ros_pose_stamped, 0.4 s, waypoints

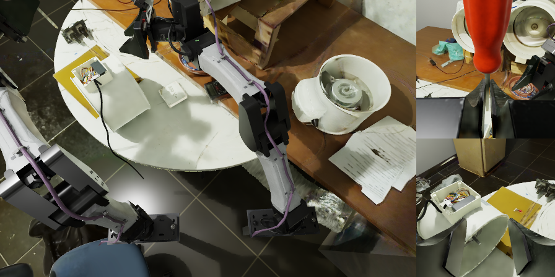R 470 221 278, 9 100 -3, 99 -9 -4, 56. L 424 363 439, 86 -48 16, -49 -87 2, 5. Camera -44 24 798, 38 -2 -92, -5 -100 0
right_pose: {position: {x: 0.4703, y: 0.2208, z: 0.2783}, orientation: {x: -0.539, y: -0.473, z: -0.506, w: 0.479}}
right_gripper: {position: 0.0557}
left_pose: {position: {x: 0.4239, y: 0.3634, z: 0.4391}, orientation: {x: 0.629, y: -0.156, z: 0.736, w: 0.198}}
left_gripper: {position: 0.0054}

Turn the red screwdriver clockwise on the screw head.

right_pose: {position: {x: 0.4644, y: 0.2183, z: 0.2930}, orientation: {x: -0.529, y: -0.474, z: -0.515, w: 0.480}}
right_gripper: {position: 0.0551}
left_pose: {position: {x: 0.4239, y: 0.3634, z: 0.4390}, orientation: {x: 0.629, y: -0.155, z: 0.736, w: 0.199}}
left_gripper: {position: 0.0000}
